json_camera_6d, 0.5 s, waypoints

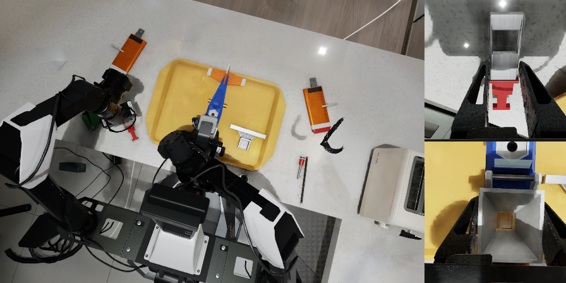R -14 -27 718, 20 -56 81, 95 31 -2, 50. L -281 -70 800, 1 13 99, 91 -41 4, 26. Camera 810, -1 -9 -100
{"right": {"position": [-0.014, -0.027, 0.718], "rotation": [0.235, -0.773, -0.590, 0.951, 0.307, -0.023], "gripper": 0.050}, "left": {"position": [-0.281, -0.070, 0.800], "rotation": [-0.415, -0.902, 0.123, 0.910, -0.413, 0.040], "gripper": 0.026}}

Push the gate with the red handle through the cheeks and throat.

{"right": {"position": [-0.014, -0.027, 0.718], "rotation": [0.235, -0.772, -0.590, 0.951, 0.308, -0.025], "gripper": 0.050}, "left": {"position": [-0.281, -0.068, 0.808], "rotation": [-0.403, -0.907, 0.119, 0.915, -0.402, 0.034], "gripper": 0.000}}
